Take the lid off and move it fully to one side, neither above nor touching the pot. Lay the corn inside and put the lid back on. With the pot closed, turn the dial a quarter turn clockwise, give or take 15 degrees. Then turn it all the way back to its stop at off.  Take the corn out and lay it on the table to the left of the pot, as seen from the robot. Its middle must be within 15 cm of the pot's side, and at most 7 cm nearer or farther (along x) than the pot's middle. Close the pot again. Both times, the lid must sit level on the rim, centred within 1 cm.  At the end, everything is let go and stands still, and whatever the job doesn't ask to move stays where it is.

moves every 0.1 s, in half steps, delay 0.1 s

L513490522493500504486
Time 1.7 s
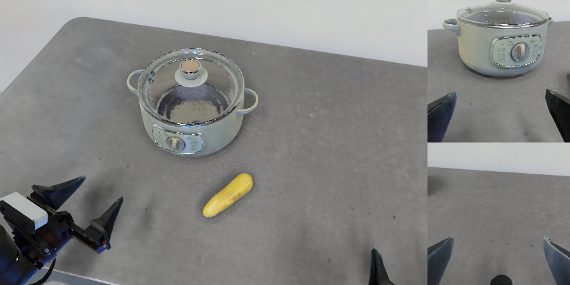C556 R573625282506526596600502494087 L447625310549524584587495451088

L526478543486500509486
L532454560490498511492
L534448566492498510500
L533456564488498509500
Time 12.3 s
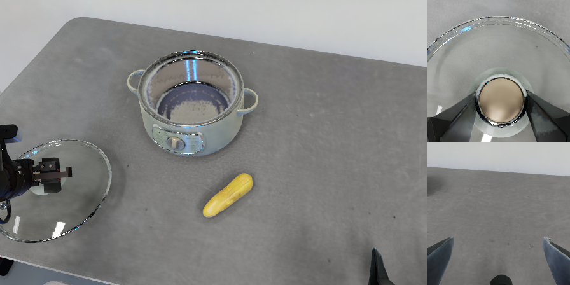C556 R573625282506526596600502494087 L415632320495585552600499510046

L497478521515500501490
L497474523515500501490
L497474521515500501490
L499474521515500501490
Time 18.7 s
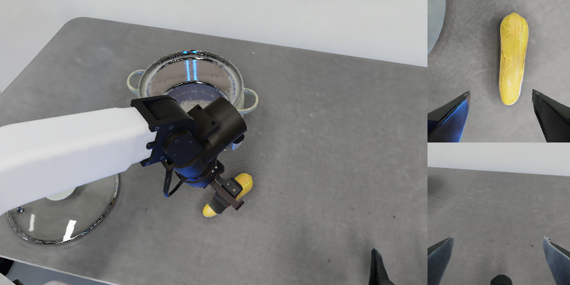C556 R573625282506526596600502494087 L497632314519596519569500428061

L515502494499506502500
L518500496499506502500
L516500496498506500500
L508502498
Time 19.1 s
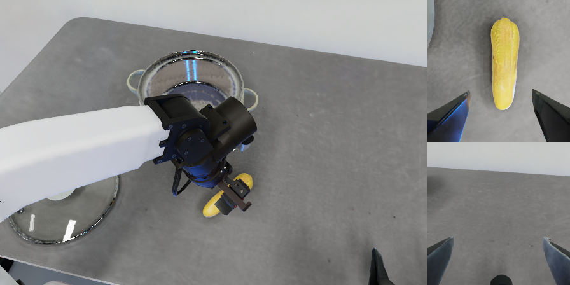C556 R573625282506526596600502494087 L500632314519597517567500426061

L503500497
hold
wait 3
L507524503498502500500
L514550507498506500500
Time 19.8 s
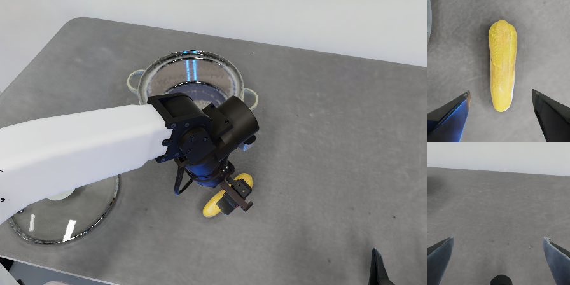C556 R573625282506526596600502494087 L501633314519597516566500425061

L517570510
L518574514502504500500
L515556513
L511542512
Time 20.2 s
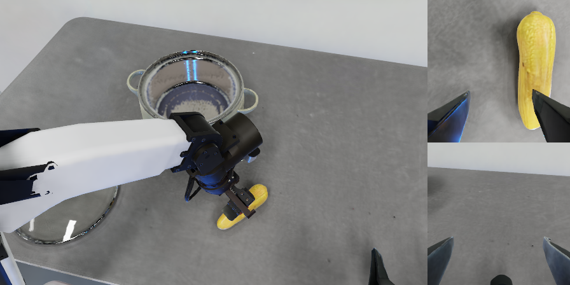C556 R573625282506526596600502494087 L504645315519597514564499423061

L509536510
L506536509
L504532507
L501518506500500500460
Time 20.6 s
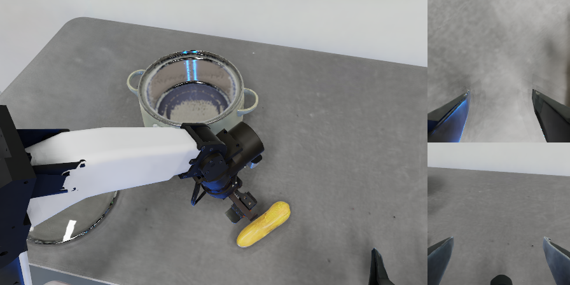C556 R573625282506526596600502494087 L506652316519597515563499423061

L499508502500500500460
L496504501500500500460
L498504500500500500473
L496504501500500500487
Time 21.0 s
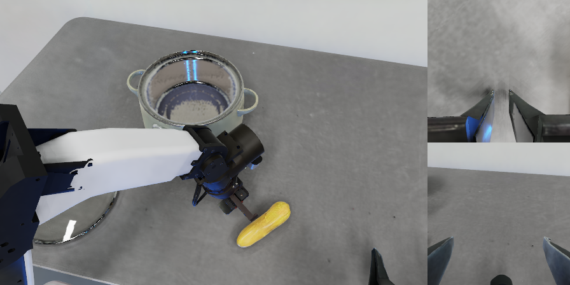C556 R573625282506526596600502494087 L506653317519597515563499422007

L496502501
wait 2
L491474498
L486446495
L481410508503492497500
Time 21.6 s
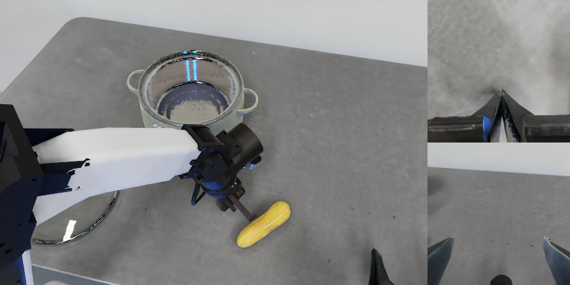C556 R573625282506526596600502494087 L505651317519597515563499422000

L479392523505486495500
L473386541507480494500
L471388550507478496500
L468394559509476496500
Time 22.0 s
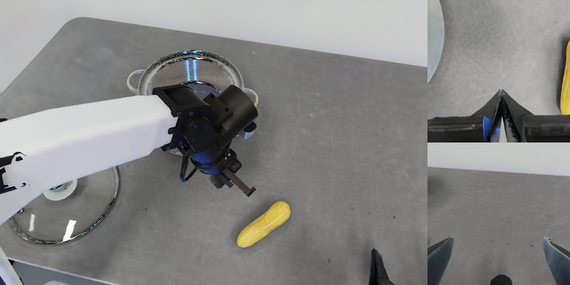C556 R573625282506526596600502494087 L502631322522596520569499428000

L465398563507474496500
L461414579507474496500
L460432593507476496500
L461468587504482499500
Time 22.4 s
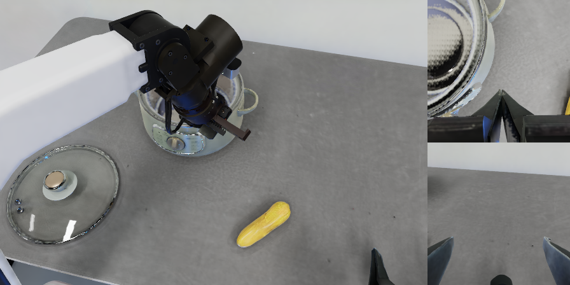C556 R573625282506526596600502494087 L497612337523593529579500439000

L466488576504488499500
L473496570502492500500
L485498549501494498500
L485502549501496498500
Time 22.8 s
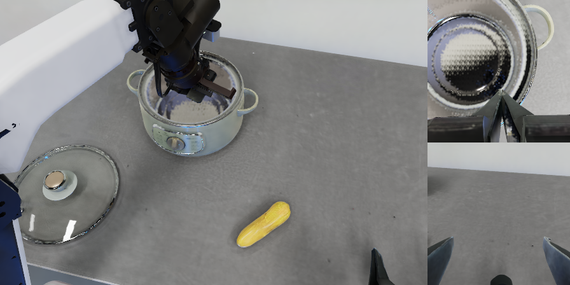C556 R573625282506526596600502494087 L491608352521592534585500447000

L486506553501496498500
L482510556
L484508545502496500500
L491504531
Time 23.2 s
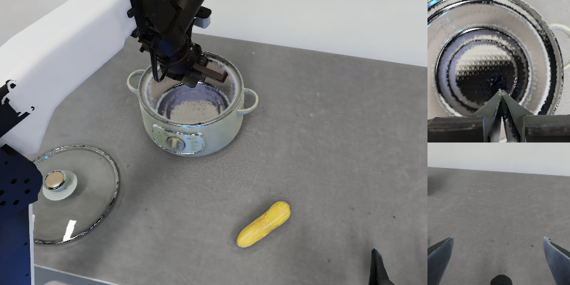C556 R573625282506526596600502494087 L488610362521591535586500449000

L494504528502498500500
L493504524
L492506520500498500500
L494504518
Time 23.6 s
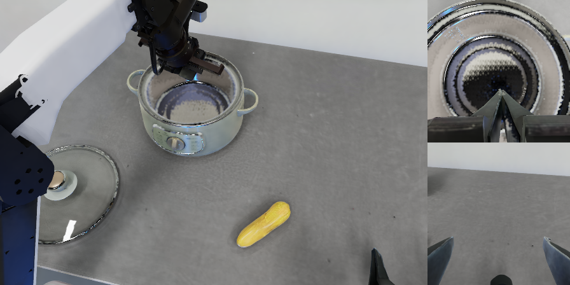C556 R573625282506526596600502494087 L487610367521591537587500450000

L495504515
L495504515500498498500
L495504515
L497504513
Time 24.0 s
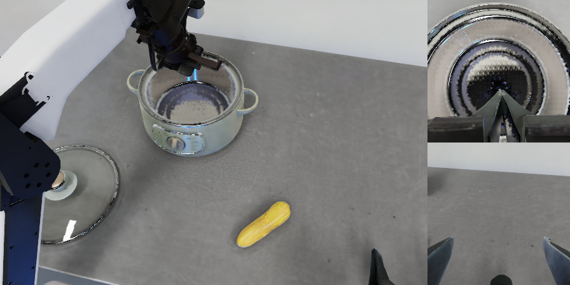C556 R573625282506526596600502494087 L486610370521590537587500451000

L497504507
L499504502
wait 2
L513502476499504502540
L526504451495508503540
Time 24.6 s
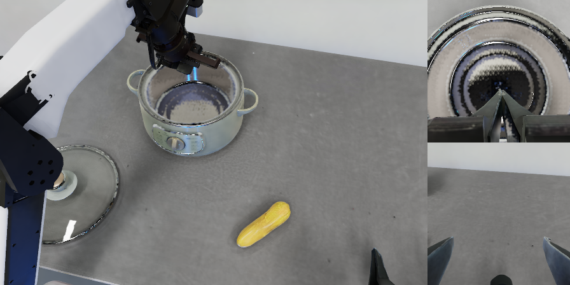C556 R573625282506526596600502494087 L485611370521591537587499451006

L536498432495510505540
L537494430497510505529
L531496431497510505516
L519498457499506502506
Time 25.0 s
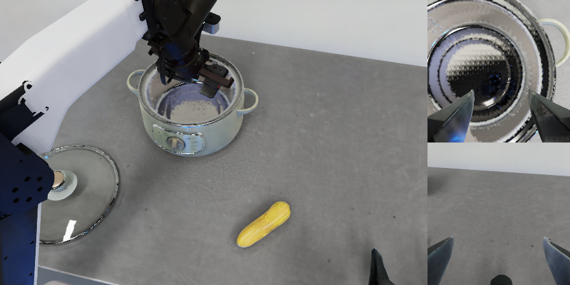C556 R573625282506526596600502494087 L492612358521593531583500444056

L519498457499506502500
L524500445499506504500
L535500430497510505500
L524498453499506502500
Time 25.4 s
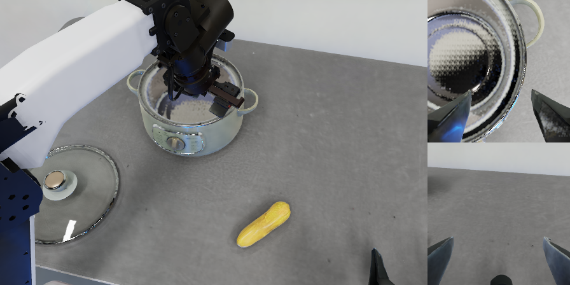C556 R573625282506526596600502494087 L497613348520594528580501439059

L517504457497504503500
L520510446497506505500
L533510429495512505500
L522504454499508502500
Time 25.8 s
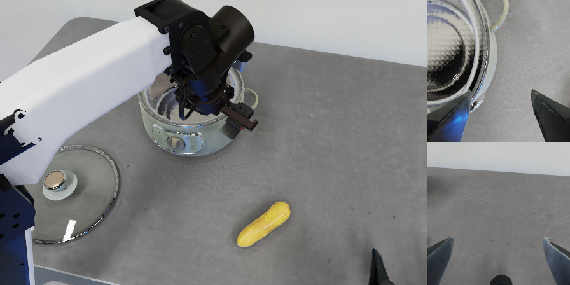C556 R573625282506526596600502494087 L502614337519595524576501435059

L517508457499506502500
L521516450497506505500
L534520435495512505500
L523512456497508503500
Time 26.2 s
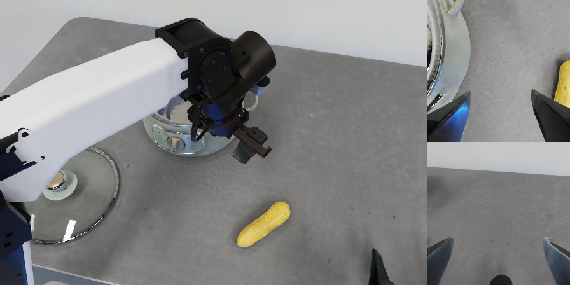C556 R573625282506526596600502494087 L507617327518596520571501429059

L517518459497506503500
L521526450497508505500
L530530435495512505500
L522518460499506502500
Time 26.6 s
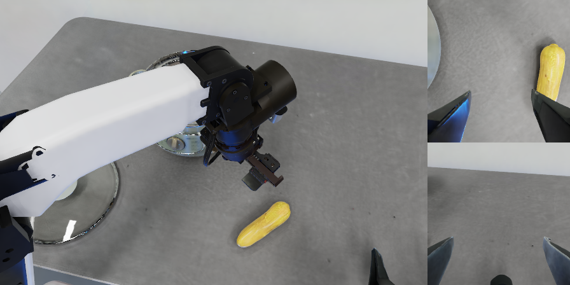C556 R573625282506526596600502494087 L511622317517597515566501425059

L517522467499506502500
L518530463497506503500
L521532456497508505500
L519528465497506503500
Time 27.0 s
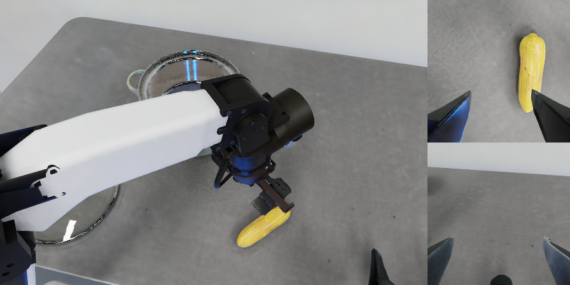C556 R573625282506526596600502494087 L515626309516598512561500421059

L513520474499504502500
L510518479499504502500
L508514482
L507514486499502502500
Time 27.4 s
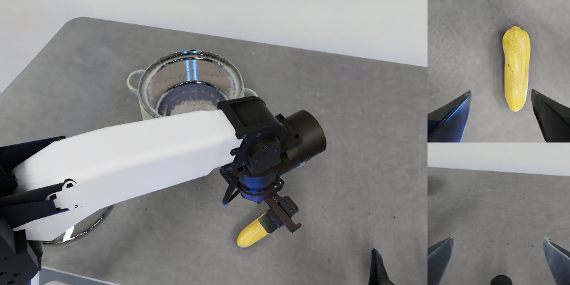C556 R573625282506526596600502494087 L518629304515598511558500418059

L507512488
L507512486499502502500
L507510486
L505510486498502500500
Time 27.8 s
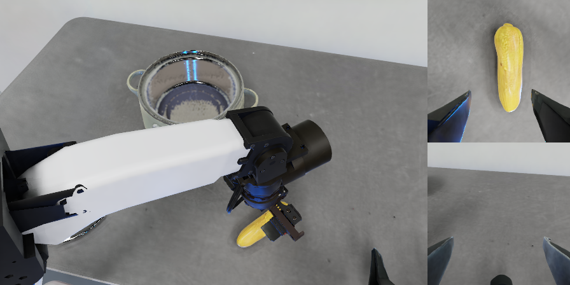C556 R573625282506526596600502494087 L519631302514599510556500417059

L504508491
L501506496
L500504498
L500504498
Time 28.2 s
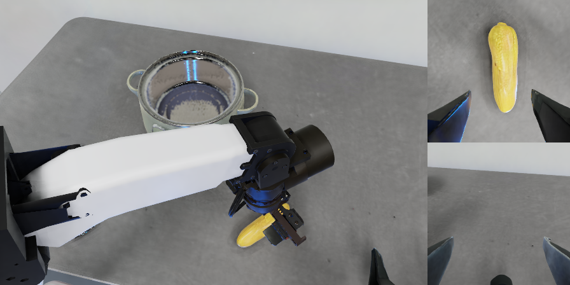C556 R573625282506526596600502494087 L520632300514599509556499417059

hold
L500504498
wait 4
L504524501
L508550500500498500500
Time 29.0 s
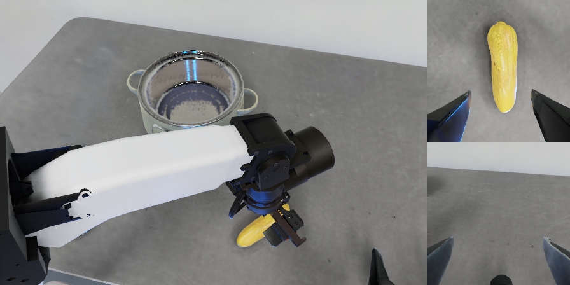C556 R573625282506526596600502494087 L520633300514599509556499417059

L513568501
L515572505
L514552505
L512538506
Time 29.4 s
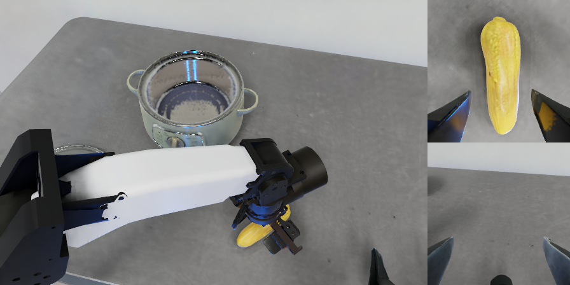C556 R573625282506526596600502494087 L521646300513599508556499417059

L510530506
L508532506
L505530505
L503516505500498500460
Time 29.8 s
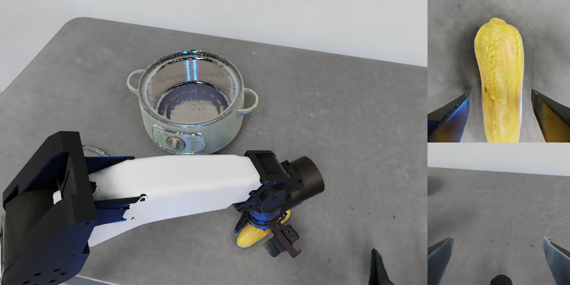C556 R573625282506526596600502494087 L523652300513599508557499417059

L501504504500498500460
L500500502500498500460
L502500500500500500466
L502500500500500500467
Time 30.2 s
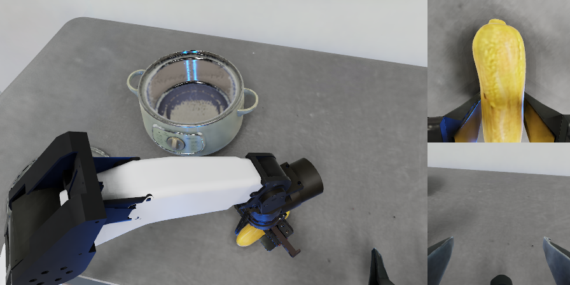C556 R573625282506526596600502494087 L523654301513599509557500418034

L500500500500500500467
L496474501
L492448500
L481418517501496498490
L476400536504490493490
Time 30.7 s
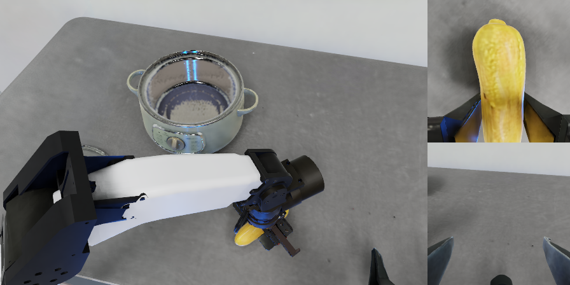C556 R573625282506526596600502494087 L521649301512599509558500418034

L463404560506484492490
L457410572509482494490
L455414578511482493490
L455414578511482493490
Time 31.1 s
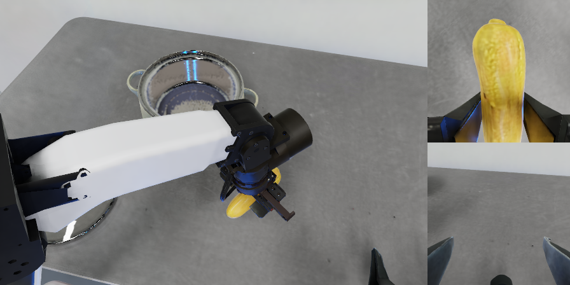C556 R573625282506526596600502494087 L516633312516598514566500425034

L453414581511482493490
L451418581511484493490
L455434572509486494490
L460446565509488494490
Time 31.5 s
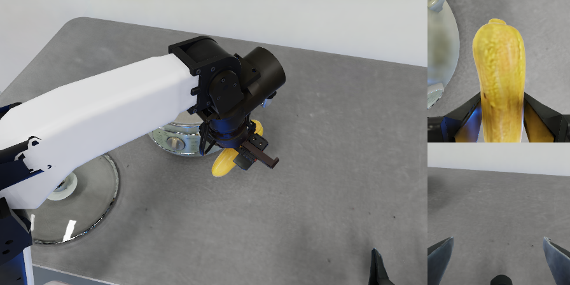C556 R573625282506526596600502494087 L508619327518596522575501434034

L464454558507490494490
L465462562507490494490
L464470564505490497490
L464478566505490497490
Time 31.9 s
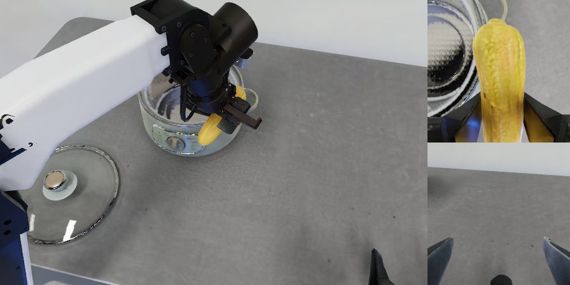C556 R573625282506526596600502494087 L501611340520594528580501440034

L462482566505492497490
L464486568505492495490
L464490568505492495490
L465496563505492497490
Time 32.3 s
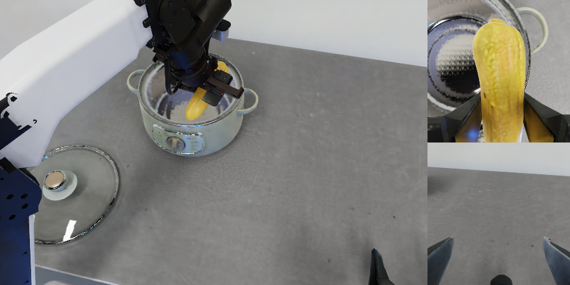C556 R573625282506526596600502494087 L494609353520593532584500446034

L470498556505494497490
L476500549503496497490
L483496541
L487496532503498497490
